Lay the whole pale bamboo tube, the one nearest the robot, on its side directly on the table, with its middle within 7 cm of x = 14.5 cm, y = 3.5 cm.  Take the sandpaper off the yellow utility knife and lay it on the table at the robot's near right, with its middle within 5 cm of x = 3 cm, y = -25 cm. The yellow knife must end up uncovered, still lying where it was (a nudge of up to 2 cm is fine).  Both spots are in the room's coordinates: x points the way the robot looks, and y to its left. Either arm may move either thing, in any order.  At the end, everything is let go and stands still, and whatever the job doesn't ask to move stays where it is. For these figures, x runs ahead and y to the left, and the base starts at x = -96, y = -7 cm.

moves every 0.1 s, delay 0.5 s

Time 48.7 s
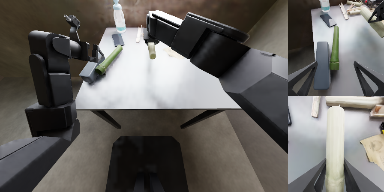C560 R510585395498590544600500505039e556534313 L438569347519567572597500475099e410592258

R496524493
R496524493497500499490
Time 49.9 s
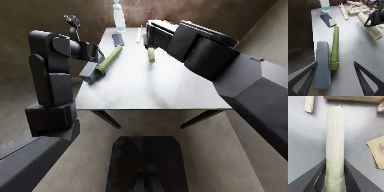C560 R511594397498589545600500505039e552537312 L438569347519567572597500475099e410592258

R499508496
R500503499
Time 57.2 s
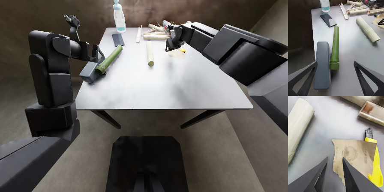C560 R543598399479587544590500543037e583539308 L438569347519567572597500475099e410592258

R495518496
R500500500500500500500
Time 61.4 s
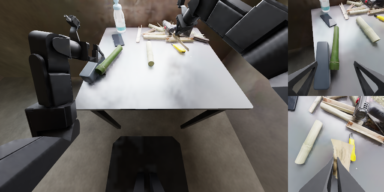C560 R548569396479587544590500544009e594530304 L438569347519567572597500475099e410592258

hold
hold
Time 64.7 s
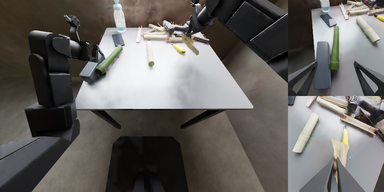C560 R563566385480587546590498543009e611531294 L438569347519567572597500475099e410592258

R501532476
R505537473497499500493
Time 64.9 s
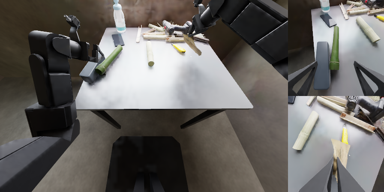C560 R565565381479586546590499544009e615531291 L438569347519567572597500475099e410592258

R502540479
R493540484
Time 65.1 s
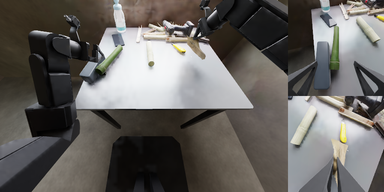C560 R572567376480587546590498543009e619532286 L438569347519567572597500475099e410592258

R490540485
R490542484496499500493
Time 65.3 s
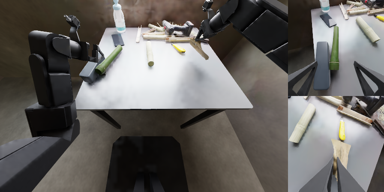C560 R571570373479586546590499544009e622534283 L438569347519567572597500475099e410592258

R492538487
R492536488
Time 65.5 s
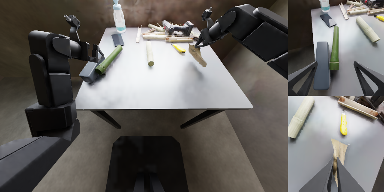C560 R573575370479586546590499543009e624536281 L438569347519567572597500475099e410592258

R492532488497499499493
R492524490
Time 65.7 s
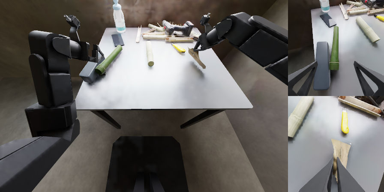C560 R571581368478586546590499543009e624539280 L438569347519567572597500475099e410592258

R491522491
R491522492
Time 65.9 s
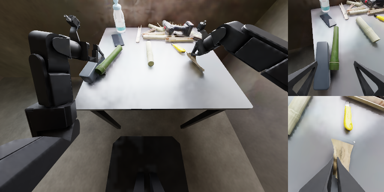C560 R571586367478586547590500543009e624541279 L438569347519567572597500475099e410592258

R491523491497498500493
R490523491497498500493
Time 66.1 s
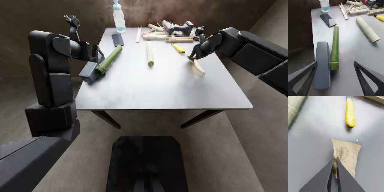C560 R571590366479586546591499542009e624542279 L438569347519567572597500475099e410592258

R491521492
R491521492
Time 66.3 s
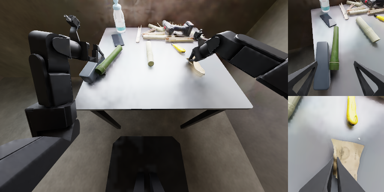C560 R570591365479586547591499542009e624543278 L438569347519567572597500475099e410592258

R491522491
R492520492
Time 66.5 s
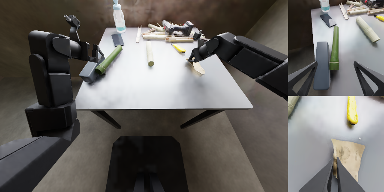C560 R570593365479586546591499542009e624544278 L438569347519567572597500475099e410592258

R493518492
R493516493
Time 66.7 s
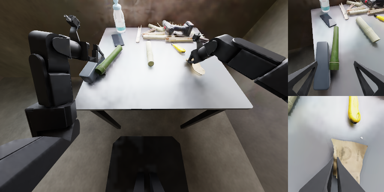C560 R569594364479586547590499543009e624544278 L438569347519567572597500475099e410592258

R494515493
R494515493
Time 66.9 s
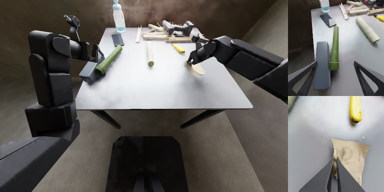C560 R569595364479586546590499543009e624545278 L438569347519567572597500475099e410592258

R495512494
R497506497
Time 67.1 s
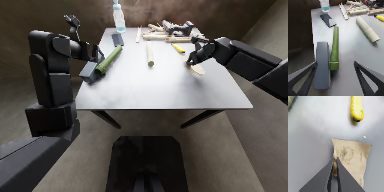C560 R569596364479586546590499543009e624545278 L438569347519567572597500475099e410592258

R498503498
R498503499
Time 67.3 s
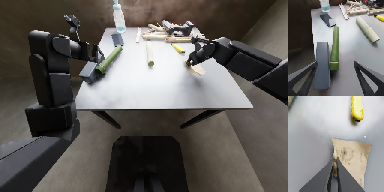C560 R569596364479586546590499543009e623546278 L438569347519567572597500475099e410592258

R499502499
hold
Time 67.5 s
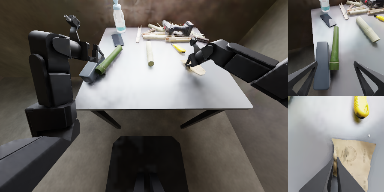C560 R568599363479587545590500543009e623547278 L438569347519567572597500475099e410592258

hold
hold
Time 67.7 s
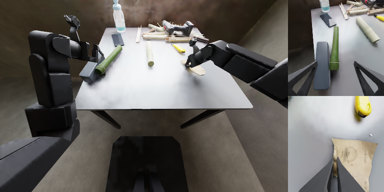C560 R567599362479587545590500544009e623547278 L438569347519567572597500475099e410592258

hold
hold
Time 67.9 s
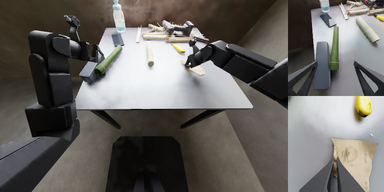C560 R567599362479587544590500544009e623547278 L438569347519567572597500475099e410592258

R500500500500500500518
R500500500500500500518
R500499500501500500514
R501498501
hold
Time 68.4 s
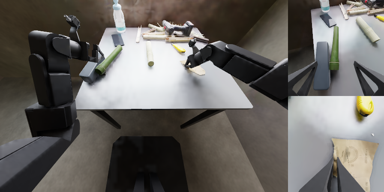C560 R567600362479587544590500544009e623547278 L438569347519567572597500475099e410592258

R501499501
R502498501
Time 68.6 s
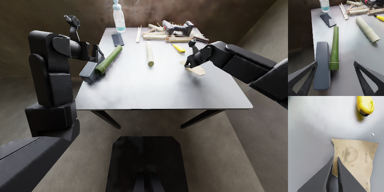C560 R567600362479587544590500544023e623547278 L438569347519567572597500475099e410592258

R502487498500500500516
R502476495500500500516
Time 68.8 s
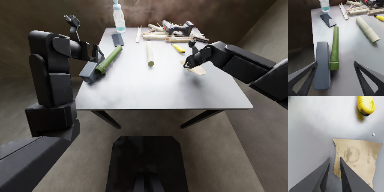C560 R567600362479587544590500544025e623547278 L438569347519567572597500475099e410592258

R505458489502500501508
R509444485503501501500
R509443489504500501531
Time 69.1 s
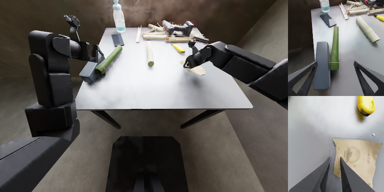C560 R567600362479587544590500544025e623547278 L438569347519567572597500475099e410592258

R504453493505499501531
R502473497503500500518
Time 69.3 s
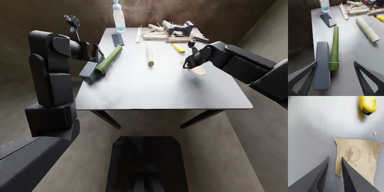C560 R566599359479588542589500545039e624547277 L438569347519567572597500475099e410592258

R501484501
R502488504
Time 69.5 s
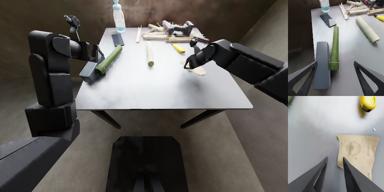C560 R568595356479589541590501544040e626545275 L438569347519567572597500475099e410592258

R502488505
R502488505
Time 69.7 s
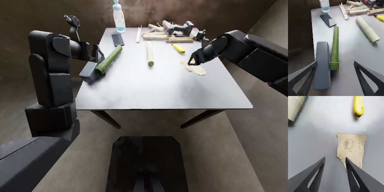C560 R569584353479588542590500544068e629541272 L438569347519567572597500475099e410592258

R502488505
R502491504
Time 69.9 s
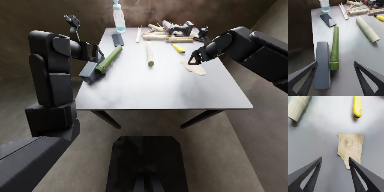C560 R569584352479588542590500544070e630540272 L438569347519567572597500475099e410592258

R502495502
R502497501
R502498501
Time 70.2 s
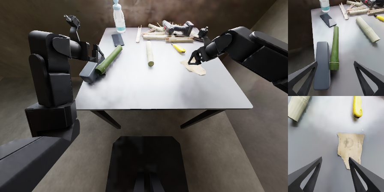C560 R569583352479588543590500544070e630540272 L438569347519567572597500475099e410592258

hold
hold
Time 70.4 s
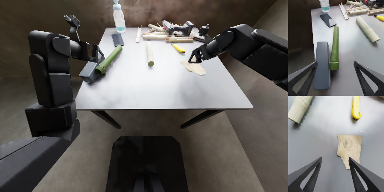C560 R569581353479587544590500544070e630539272 L438569347519567572597500475099e410592258

hold
hold
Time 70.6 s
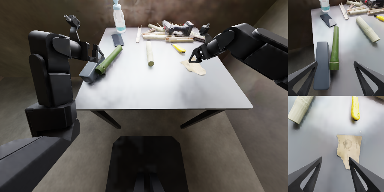C560 R569581353479587544590500544070e630539272 L438569347519567572597500475099e410592258

hold
hold
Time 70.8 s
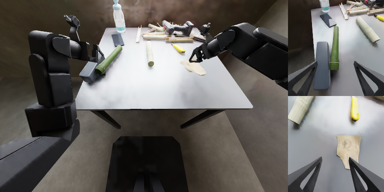C560 R569581353479587544590500544070e630539272 L438569347519567572597500475099e410592258

hold
hold
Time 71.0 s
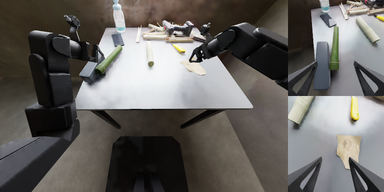C560 R569581353479587544590500544070e630539272 L438569347519567572597500475099e410592258

hold
hold
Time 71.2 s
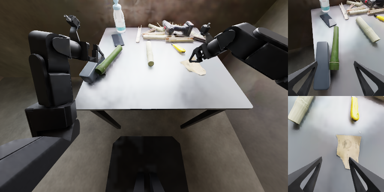C560 R569581353479587544590500544070e630539272 L438569347519567572597500475099e410592258

hold
hold
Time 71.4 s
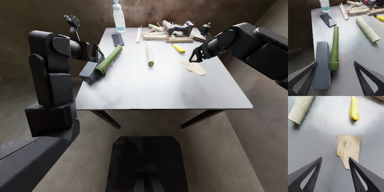C560 R569581353479587544590500544070e630539272 L438569347519567572597500475099e410592258

hold
hold
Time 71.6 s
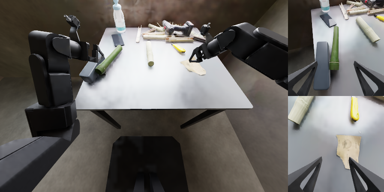C560 R569581353479587544590500544070e630539272 L438569347519567572597500475099e410592258

done
